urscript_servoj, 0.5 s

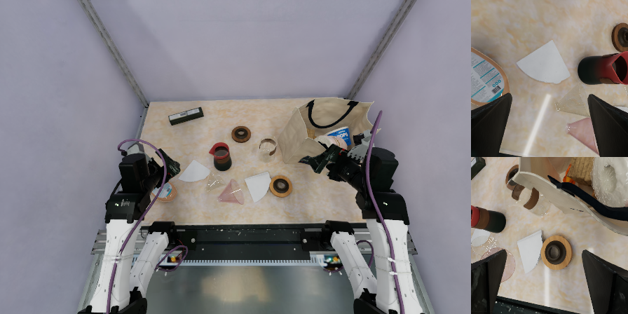R joints -4 34 47 -42 -20 24, 221 -250 238, 84 27 -47, 0 -86 -51, 87. L joints -1 35 46 -47 -4 -33, 216 296 202, 81 6 -59, 36 -84 41, 87. Camera -106 20 854, 50 3 -87, 1 -100 -3
servoj([-0.0785, 0.6008, 0.8258, -0.7248, -0.3432, 0.4242]) # right
rq_move(0) # right
servoj([-0.0210, 0.6031, 0.8021, -0.8135, -0.0693, -0.5821]) # left
rq_move(0) # left

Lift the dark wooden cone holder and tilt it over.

servoj([-0.0892, 0.8486, 1.0004, -0.8169, -0.0894, -0.5455]) # left
rq_move(98) # left
